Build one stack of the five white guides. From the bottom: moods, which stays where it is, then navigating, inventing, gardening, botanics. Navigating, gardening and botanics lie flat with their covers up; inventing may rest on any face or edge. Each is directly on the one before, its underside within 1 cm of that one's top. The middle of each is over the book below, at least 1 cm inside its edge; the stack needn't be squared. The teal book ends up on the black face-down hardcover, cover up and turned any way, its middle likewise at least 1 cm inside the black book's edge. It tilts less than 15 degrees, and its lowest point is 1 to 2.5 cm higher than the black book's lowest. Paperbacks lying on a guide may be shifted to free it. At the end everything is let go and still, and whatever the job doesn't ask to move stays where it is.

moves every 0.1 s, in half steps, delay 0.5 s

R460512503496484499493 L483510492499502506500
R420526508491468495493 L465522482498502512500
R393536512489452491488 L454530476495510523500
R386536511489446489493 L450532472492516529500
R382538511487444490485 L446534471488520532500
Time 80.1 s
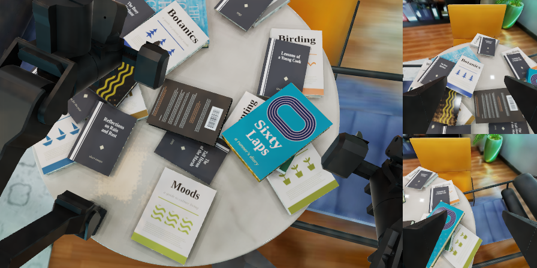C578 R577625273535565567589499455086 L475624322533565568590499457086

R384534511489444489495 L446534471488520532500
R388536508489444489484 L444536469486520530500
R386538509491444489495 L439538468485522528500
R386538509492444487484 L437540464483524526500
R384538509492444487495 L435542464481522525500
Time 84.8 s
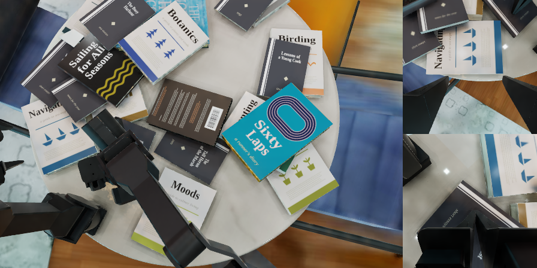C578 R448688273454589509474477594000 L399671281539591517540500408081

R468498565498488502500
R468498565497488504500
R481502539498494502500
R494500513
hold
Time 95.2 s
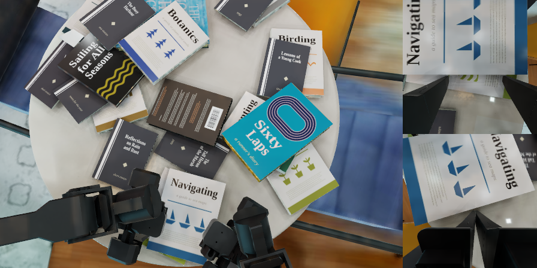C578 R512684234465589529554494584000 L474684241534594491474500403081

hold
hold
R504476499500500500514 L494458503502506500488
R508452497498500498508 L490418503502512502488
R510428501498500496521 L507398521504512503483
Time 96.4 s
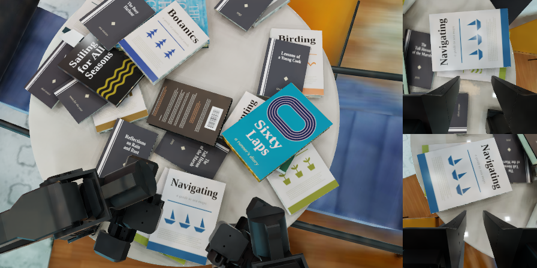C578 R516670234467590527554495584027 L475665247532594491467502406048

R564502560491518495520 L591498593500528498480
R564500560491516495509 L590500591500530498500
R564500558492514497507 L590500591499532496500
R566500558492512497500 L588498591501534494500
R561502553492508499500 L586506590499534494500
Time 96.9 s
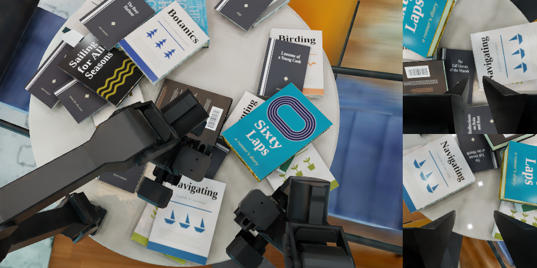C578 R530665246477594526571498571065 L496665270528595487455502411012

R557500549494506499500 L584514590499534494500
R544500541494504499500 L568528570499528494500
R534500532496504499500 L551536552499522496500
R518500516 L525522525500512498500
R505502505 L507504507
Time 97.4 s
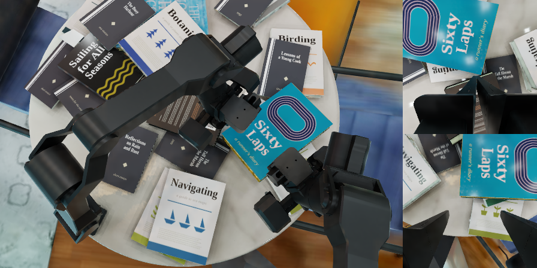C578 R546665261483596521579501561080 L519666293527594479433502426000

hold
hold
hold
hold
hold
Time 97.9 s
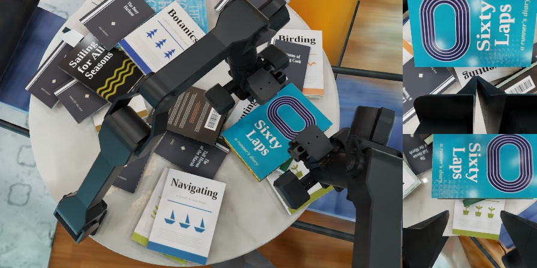C578 R555666269484597518581503558080 L531672307525593473420504440000

R497526506 L503528494495500505500
R493552511498498498500 L507554489487498510500
R493558509 L505560489489498507500
R495550505 L505550493
R493526507 L507526491
R491510511 L509506491
R492496515 L514494484
R490494515502498500500 L515492478
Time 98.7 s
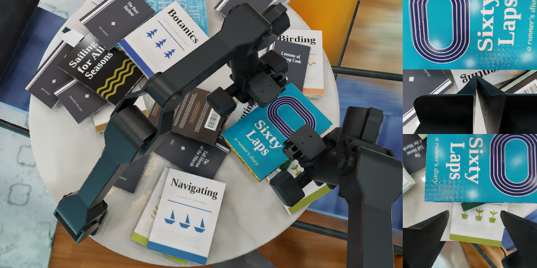C578 R554672270484597517580503559080 L532678305522592468420498440000

R490494513 L515492478
R492494513 L515492478
R489478507 L511476476
R486464500 L505462473
R479448495 L498446470
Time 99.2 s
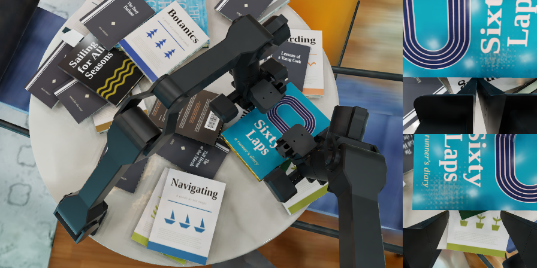C578 R553677271486598515581503559080 L533683304521593469421497439000

R477438491 L494436467498504496500
R482458498 L498458472498504496500
R489482507 L508482481
R493496509 L510496485
R493496509 L512494486
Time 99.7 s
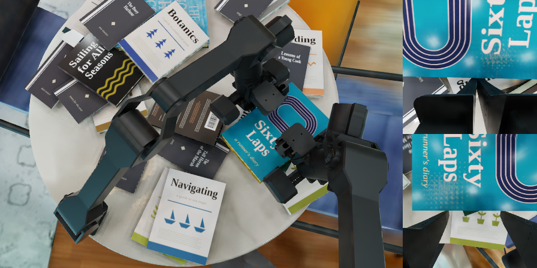C578 R552673270487598513581503559080 L533679303519594471421497438000

R491496509 L512494484496504497500
R493496509 L512492484496504497500
R493496509 L510494485
R493494509 L510494485
R493494509 L510494483
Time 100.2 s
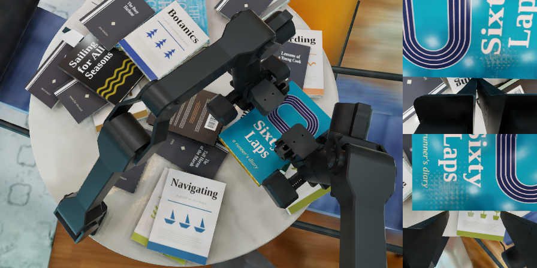C578 R550667268488598513581502559080 L531673301520594472421498438000

R493494511 L510494485
R493496509 L510494485
R463496523506494499500 L477494497499498496500
R434498535506490499500 L444498507499496496500
R411498546508488499500 L417500515499494496500
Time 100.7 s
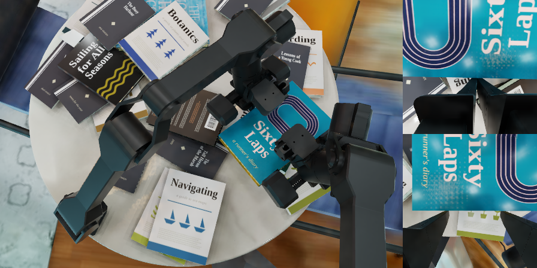C578 R550667268488598513581502559080 L531673301519594471421497438000

R403498547508486499500 L410500518499492494500
R398496550508486497500 L404502521499490494500
R396498552508486497500 L402502523499490494500
R394498552508486499500 L402502523499492496500
R392498550508486499500 L402502523499492496500
R397502548506488499500 L406504520499492494500
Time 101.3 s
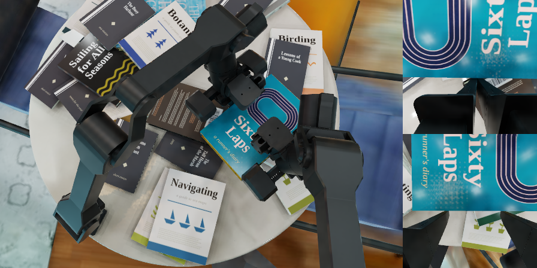C578 R539668273489598514577500564080 L517673305521594474425499434000

R401504547506488499500 L412510519501490494500
R434522535506492501500 L449528509499494496500
R462540521506494501500 L482544498
R485536510 L501538496
R493522507504498503500 L503526496497502494500
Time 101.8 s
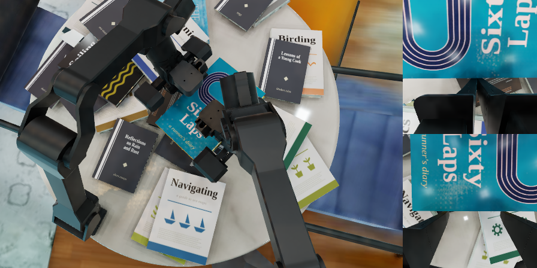C578 R515670283492598515569495572080 L490675313525594478431501427000

R497508504505500505500 L506512497
R498508502 L504512498
R500504500 L502508500
R503502496502500504500 L498506500
R505498495 L495502505
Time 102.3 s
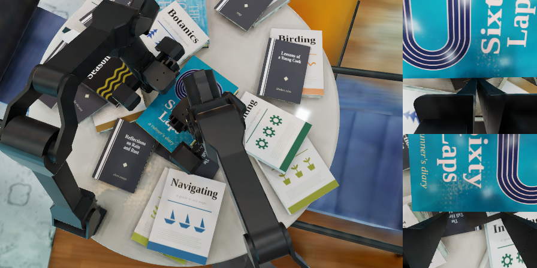C578 R505679288493598516566493575080 L479682316527594480435503424000

R507494495 L493502507
R505496495 L495500507
R502498498 L499500504
hold
hold
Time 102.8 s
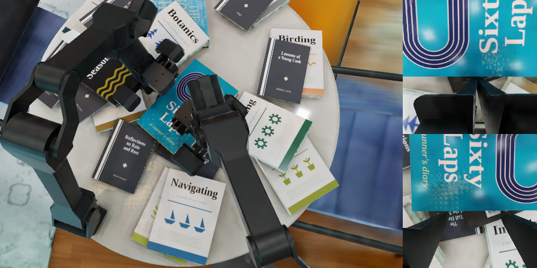C578 R505680288489598519566493575080 L479684316530593478434503425000

hold
R500480498500492498500 L496474502499488506500
R503462496501486494500 L495448505499474510500
R507452495503474490500 L493432507500458514500
R510452497503464490500 L495430507500450516500
R526454501502458486500 L517436488502446518500
R541458503502458486500 L536440469504446518500
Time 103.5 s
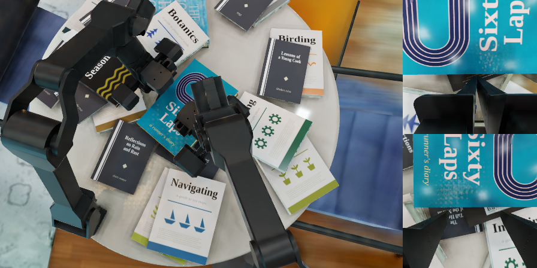C578 R506680287489597519566493575080 L478684316530593478435503424000

R569472505502460484500 L548466451506448513500
R589486505500460484500 L550488449507446511500
R599496513498460484500 L552500437509446505500
R598498524498460484500 L551500429512446498500
R590500541498458484500 L555500414509444493500
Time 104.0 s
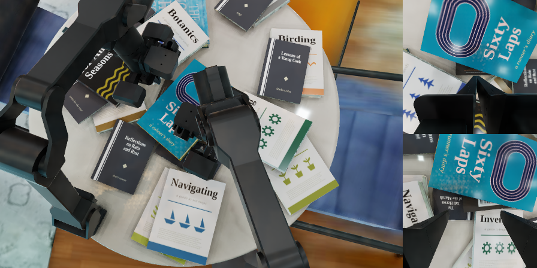C578 R509669286491598518542487590080 L479668316523597488467496406000

R581500550498460484500 L562500403509444489500
R565500554496460486500 L578498401506446481500
R551500554494458487500 L587498406505448477500
R538500543494458487500 L594498419501450474500
R532500532494458487500 L598500429499450474500
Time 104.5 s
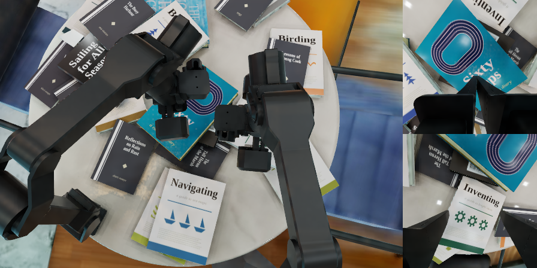C578 R531666291497599516506485599080 L492665300519598506513503401000

R533500520494458489500 L593510452496452472500
R536500512493458489500 L588518460494454471500
R539504505491458489500 L566530481492458473500
R541506503491458491500 L550538494491462475500
R539516503491462493500 L534536500491470481500
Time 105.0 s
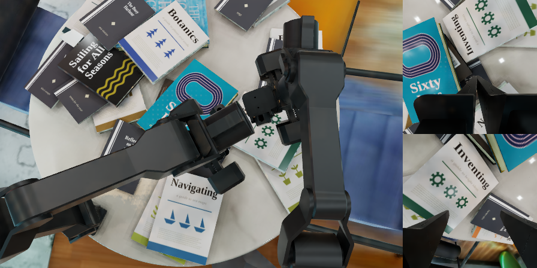C578 R545666303503599512469490595080 L513666278528594521556502417000

R535522506493464493500 L526528497494476485500
R529526506493468493500 L514514498497488492500
R523526507493472495500 L506506499
R519522506496478497500
R515520506496480497500
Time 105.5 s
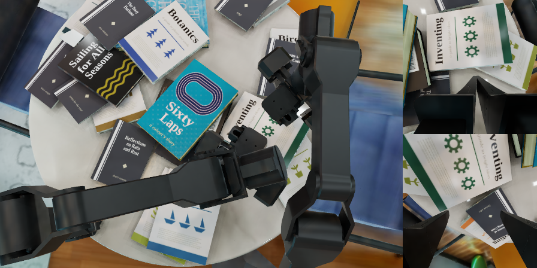C578 R555667305506600507436499577080 L531672272539588529580483443000

R508512503498490498500
R502506502
hold
hold
hold
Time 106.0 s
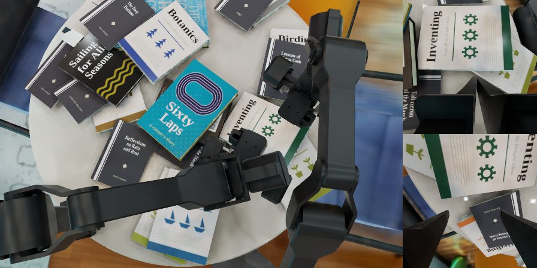C578 R561673307509600504419505559080 L533675272541586530584478450000

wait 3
R492520499495496495500 L498520502495498495500
R482542500491492489500 L499540506491496489500
R483548496487494492500 L499546508493496493500
R491544495486498498500 L503540506
R497524492490502501500 L505522507
R494510489 L507508509
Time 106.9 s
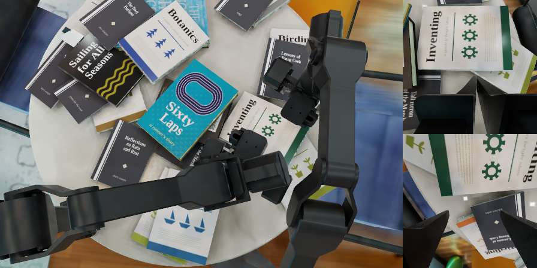C578 R562675307509599503417506556080 L533675272541586530584478450000

R490504485 L510490517
R488504483500498498500 L512484519
R488504485 L510484515
R491506489 L508486515
R502500484 L521482507
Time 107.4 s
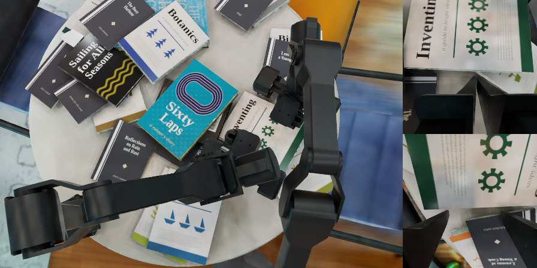C578 R559684306513599495416514553080 L534684273544585528584472453000

R515494478 L532478498503498496500
R518486469 L532468486503498494500
R512480464 L529462478503498494500
R497470458 L512454470501496496500
R484460454 L500446468503496496500
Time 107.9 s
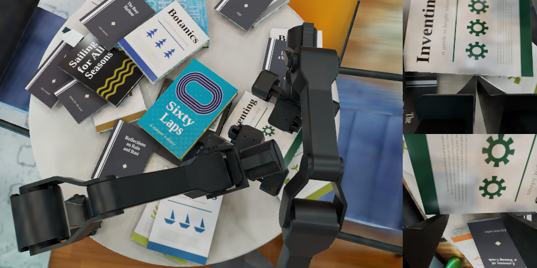C578 R559684304517599498416515553080 L534683274541588525584474452000

R484474468 L500462482503498496500
R490494487 L504480499
R491504495 L505490509
R491506495 L505490507
R491506493 L505490509
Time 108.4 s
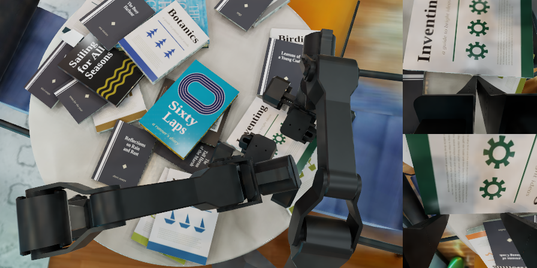C578 R563677297517599498417516553080 L538677267542587525584474452000

R491504493 L507488509
R491504495 L507488509
R491502495 L505490507
R491504495 L505490509501496496500
R491504495 L507488509501496496500
R491504495 L507488509
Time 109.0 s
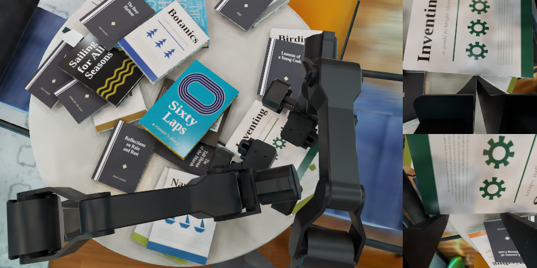C578 R563675295517599498416515553080 L538675265542587526584474452000

R485484462493514507500 L486470486501510496500
R477464428491528509500 L465450462500520498500
R461458404491542511500 L443446451500530500500
R451464399492550513500 L429454453500536502500
R437482405494554515500 L417476466500540502500
R428496412496554517500 L412486477502542502500
R421504419498552518500 L411496481502542504500
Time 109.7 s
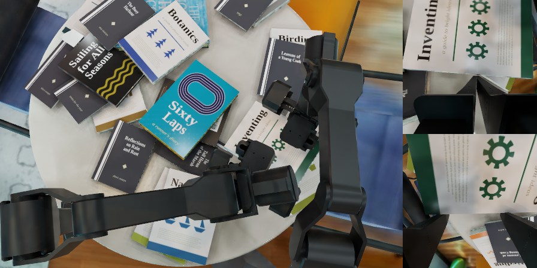C578 R562672291515599495419515557080 L535672263543587523582474449000

R419506420498552518500 L413496485502542504500
R417506422500552518500 L416498487502542504500
R413506422503552520500 L416500489503542506500
R407504423505552522500 L420498490505542505500
R406504425505552522500 L420498490505542505500
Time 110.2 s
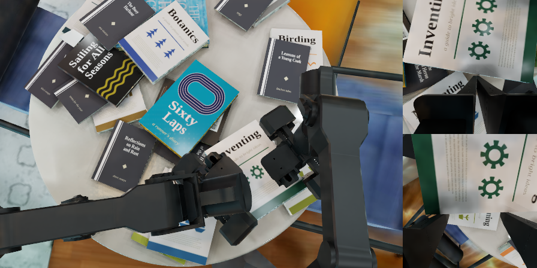C578 R550666268502599488451511586080 L514666253544589507561476425000

R404504428507550521500 L422500490505542507500
R400502430509550521500 L426500489505542507500
R405502438509544519500 L436498492507538505500
R412500445509540519500 L444496491507536505500
R424510455506534517500 L457508493504530503500
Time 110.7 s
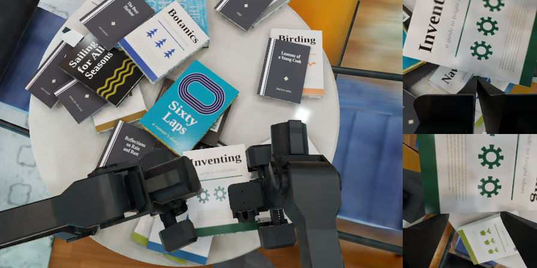C578 R530667249485599495494505600080 L492666249538592493532479408000

R433520464506528515500 L467522494502526502500
R458538483505516509500 L485540496502514500500
R479550497503504506500 L499552496
R492538501 L506540497
R496524501 L504524499
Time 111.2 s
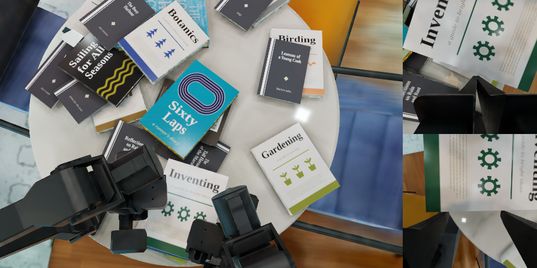C578 R508668232474596510534500594080 L473667247526595486502485401000

R496514501 L502514500
R498512498 L502510498
R501508496501500504500 L498508498
R505510491 L494508499
R509506491 L490504501
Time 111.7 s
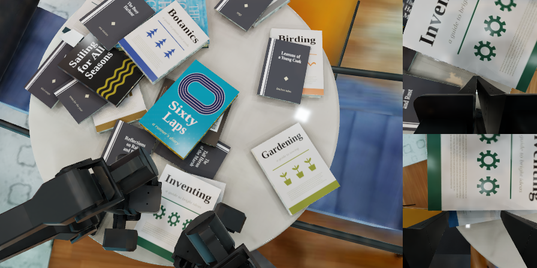C578 R502678228472595515544499590080 L469677247523596485494486401000

R511502493 L489500506
R508500497 L493500505
hold
hold
hold
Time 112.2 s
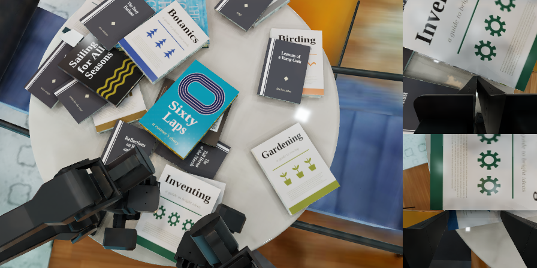C578 R502680227469594516543499590080 L469679247526595484494485401000

hold
R512462500501490496500 L497468504500492502500
R524424499503480492500 L493440507502484504500
R556434531504486485500 L534444514506492503500
R584464560504496483500 L573466517509502505500
R601488578502498486500 L598484522508502503500
R603496579502492486500 L595498520508494503500
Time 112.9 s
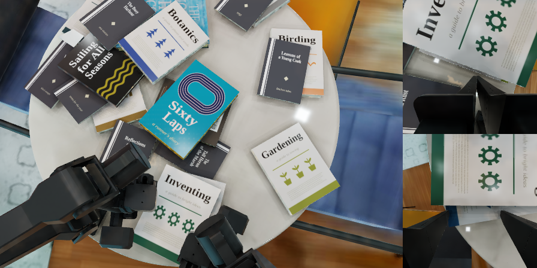C578 R503679227468593516543499590080 L468678247526595484493486401000

R605502579498486488500 L595500518508488499500
R605500581499480490500 L597498518508484499500
R604500583499472492500 L599498517508480497500
R600500584499466494500 L601498517507476495500
R595502582498460496500 L603500517507474493500
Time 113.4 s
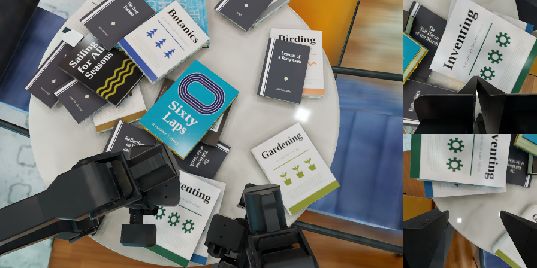C578 R521669239477596516534493594080 L481669251524597491498491400000

R593500583498456500500 L605500517507472493500
R589502581498452502500 L609500518507472493500
R587502580500450502500 L611502520505470491500
R584520576502448504500 L601522519505470489500
R580536572503446506500 L589542517505470489500
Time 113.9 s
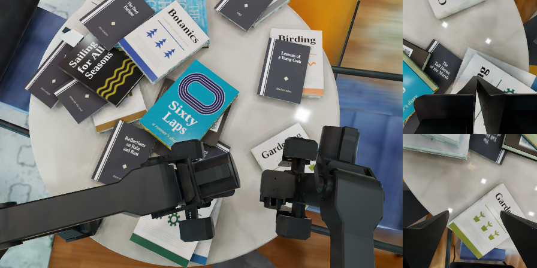C578 R547669260481598510512492599080 L506670255526597501514497401000

R561546551501456506500 L562548512503476492500
R545546537503464506500 L541544509501480494500
R520528516501482504500 L519524504501490496500
R505510505500494502500 L506508503
hold
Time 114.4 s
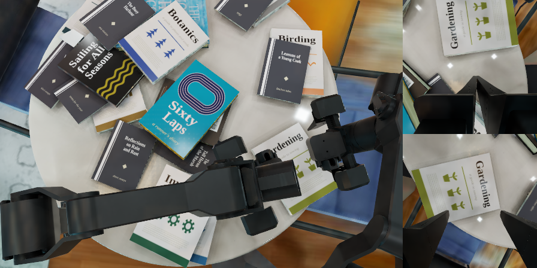C578 R569673280475597501470491595080 L532673260531594514539501408000

hold
hold
hold
R491526495491500507500 L504524501500500502500
R485554492483500512500 L508550503501498504500
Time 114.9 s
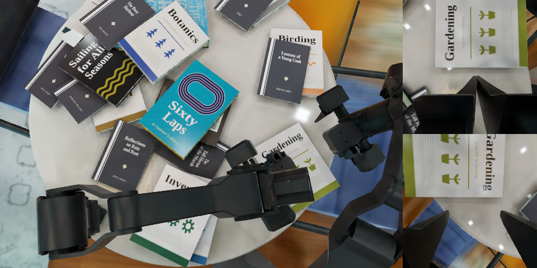C578 R577680287472596497452488587080 L539680261533593519549500413000

R485560492487500510500 L506558503
R489552495493500505500 L504550503
R489528493 L507526505
R489510493 L511508507
R485500492 L517492510
R481502492500498498500 L521484509
R483502492 L519482510
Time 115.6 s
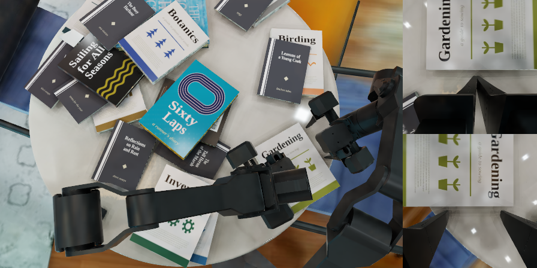C578 R574689285466594490452492588080 L540688262531593519549502413000

R483502492 L519482510
R482490488 L513474504
R482478486495498505500 L508464499
R479464480495500505500 L505448491503500494500
R477454475 L500440486503500496500
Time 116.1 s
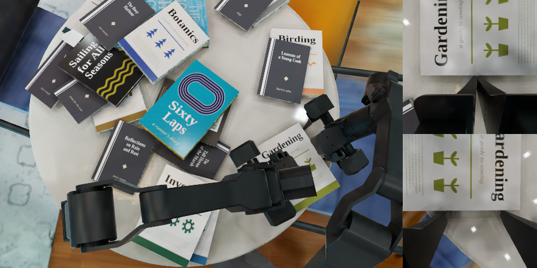C578 R573691284469595491452492587080 L542690263528594518549502413000

R479470480 L503458492
R485490490 L510478503501498494500
R485502496 L513490508501498494500
R487502496 L513490506501498494500
R487500496 L511490509503498494500
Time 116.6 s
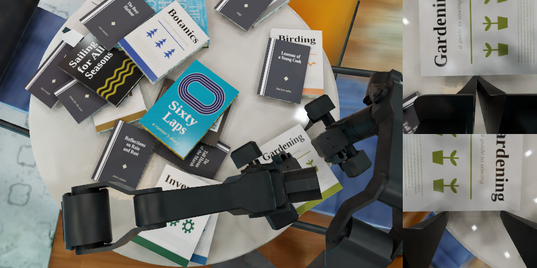C578 R572686282470595491452493587080 L541685260526595517548502412000

R487500496 L511490507503498494500
R487500496 L511488507501500494500
R485502496 L511490507
R485502496 L511490507
R485502496497498504500 L511490507
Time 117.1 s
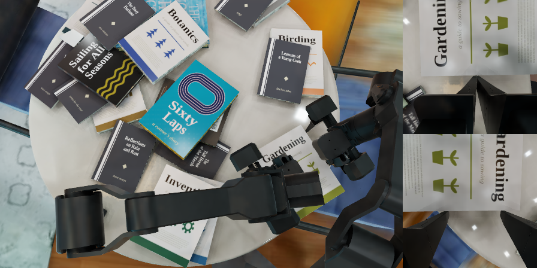C578 R572683281471595491452493587080 L540682259526595517548502412000

R487500496 L511488507503498496500
R487502496 L511490507
R487502496 L511488507501498494500
R487502496 L511490509501498494500
R487500496 L513490506503498494500
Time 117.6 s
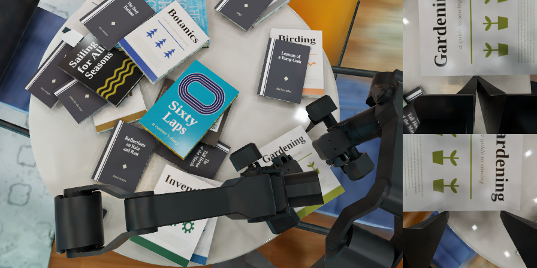C578 R572683281471595491452493587080 L540682259526595517548502412000

R466472484497508504500 L482462500501504494500
R442444471495514507500 L453432496499508494500
R420432460495522507500 L429420493499514494500
R413434455495528505500 L416426491499518494500
R411458449495534505500 L410450491499524494500
R408478447495536507500 L412470493499528494500
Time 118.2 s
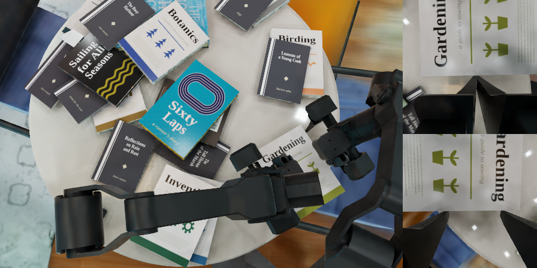C578 R571683281471595491452494588080 L540681259527595517548502412000

R410496445497538506500 L412488493498530496500
R408500445497538506500 L412492493497532494500
R402502440497540506500 L408496492497534494500
R395502439497544506500 L406498490498536496500
R391500437499544506500 L406498490496538497500
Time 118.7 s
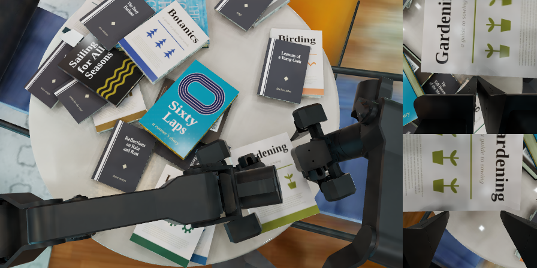C578 R554669270469595495473496596080 L519667257531595510534499406000

R389500438499544508500 L406498488496538497500
R396498445499540508500 L416498487496536497500
R403498448499536506500 L424500488498532496500
R425508463501528504500 L448514489497526494500
R442522475501520506500 L464528490498520496500
